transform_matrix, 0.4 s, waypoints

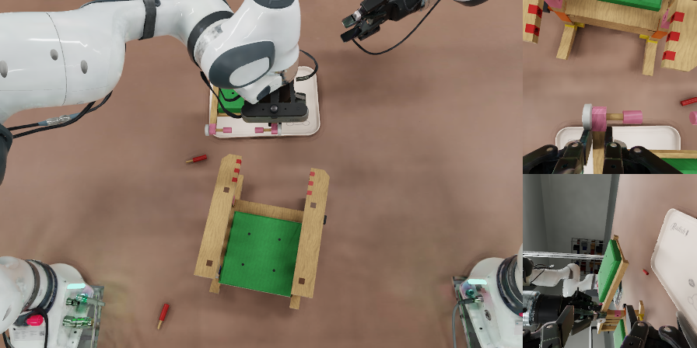R 563 -179 248, -43 89 -17, 17 -11 -98, 57. L 354 -7 213, -7 -1 -100, 1 100 -1, 14. Camera -82 7 1034, 35 2 -94, -1 -100 -2
right matrix: 0.887 0.167 -0.430 0.563 0.451 -0.110 0.886 -0.179 0.101 -0.980 -0.173 0.248; gripper: 0.057
left matrix: -0.997 0.015 -0.073 0.354 0.015 1.000 -0.010 -0.007 0.073 -0.011 -0.997 0.213; gripper: 0.014

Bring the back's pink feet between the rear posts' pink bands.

right matrix: 0.887 0.166 -0.430 0.561 0.450 -0.112 0.886 -0.178 0.099 -0.980 -0.174 0.247
left matrix: -0.956 0.280 0.084 0.354 0.278 0.960 -0.039 -0.038 -0.091 -0.014 -0.996 0.203; gripper: 0.000
